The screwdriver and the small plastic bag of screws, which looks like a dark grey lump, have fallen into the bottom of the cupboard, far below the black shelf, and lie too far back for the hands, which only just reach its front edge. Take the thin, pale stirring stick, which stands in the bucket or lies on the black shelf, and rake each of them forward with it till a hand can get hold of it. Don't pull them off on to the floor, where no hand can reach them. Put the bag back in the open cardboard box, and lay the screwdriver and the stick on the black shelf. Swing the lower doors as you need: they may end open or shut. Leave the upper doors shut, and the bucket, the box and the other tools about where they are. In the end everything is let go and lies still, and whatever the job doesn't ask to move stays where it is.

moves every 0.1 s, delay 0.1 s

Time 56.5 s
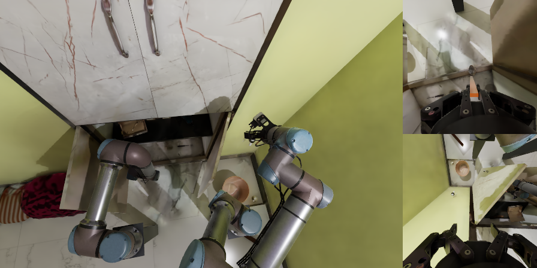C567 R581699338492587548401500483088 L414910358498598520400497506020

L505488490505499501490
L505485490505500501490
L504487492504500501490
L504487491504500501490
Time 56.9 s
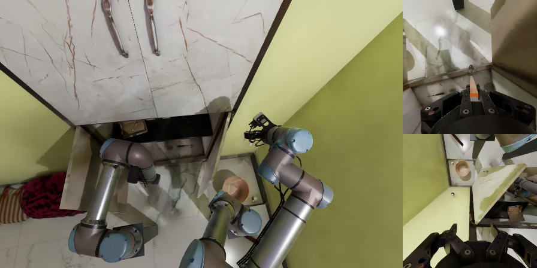C567 R581699338492587548401500483088 L415907355497597524400495505020

L504486491505500501490
L503489493504500501490
L502492495
L501495497
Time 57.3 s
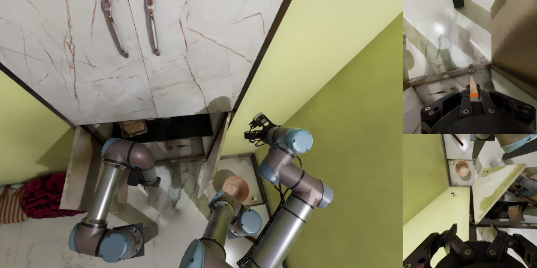C567 R581699338492587548401500483088 L416904353496596528400494505020

L500498499
hold
hold
hold
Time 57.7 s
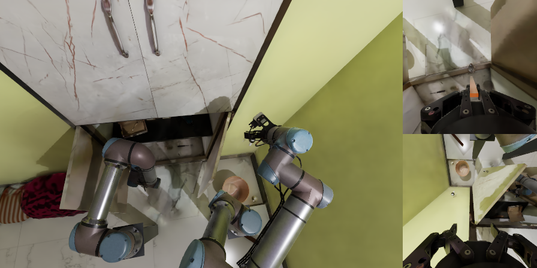C567 R581699338492587548401500483088 L416903353495596529400494505020

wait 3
L511503510501499499490
L542510535504498496490
L588517566508496492490
L583516560508497492490
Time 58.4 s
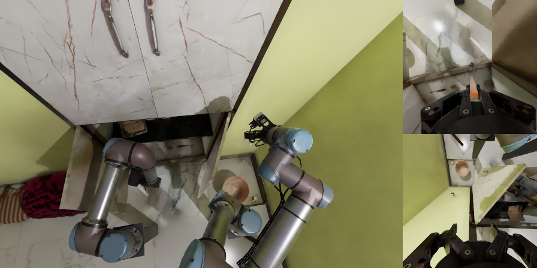C567 R581699338492587548401500483088 L420904356496595530400495504020

L621518576510496489490
L596513556508497491490
L625513563509496488490
L597509545506497490490
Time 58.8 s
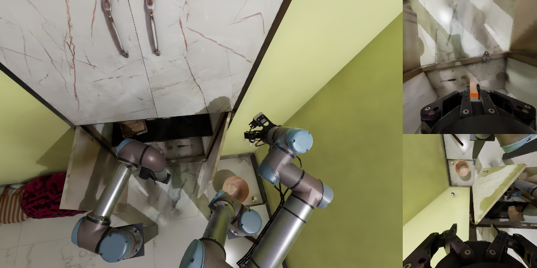C567 R581699338492587548401500483088 L447908375504592538400504501020

L612508545507497489490
L600505535505498490490
L576504524504498492490
L551503514502499495490
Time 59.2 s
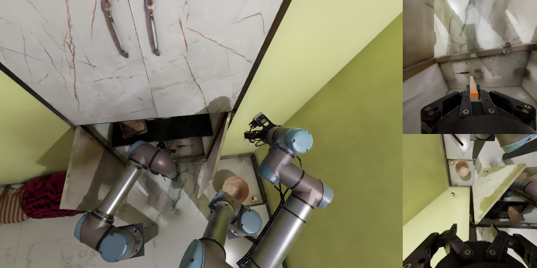C567 R581699338492587548401500483088 L470909384510590543401511499020

L528502507501499497490
L514502502
L507501500
L503501499
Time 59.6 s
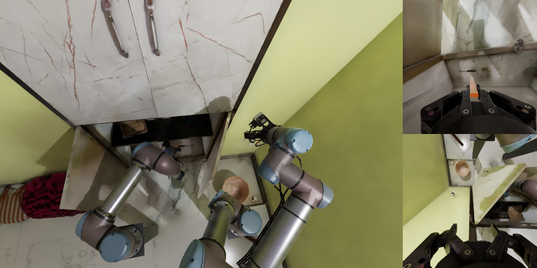C567 R581699338492587548401500483088 L479910387513589544401515499020

L501501499
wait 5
L505502502500500502490
L510503504499499503490
L515505506498498504490
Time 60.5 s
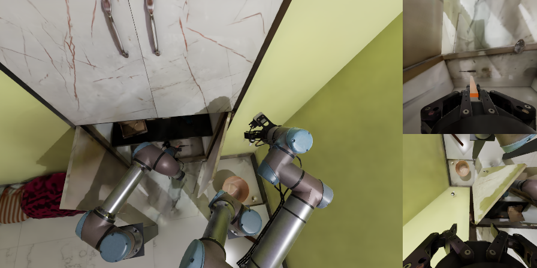C567 R581699338492587548401500483088 L480910387512589544401515498020

L519506507498498504490
L521507507498498505490
L522507507498498505490
L523508507498498506490
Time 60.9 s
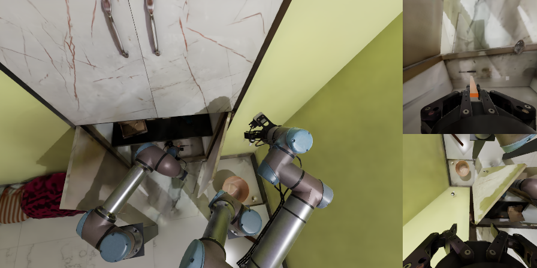C567 R581699338492587548401500483088 L484911388508590543401511497020

L520507506498498505490
L520507506498498505490
L520508505498498505490
L521508505498498505490
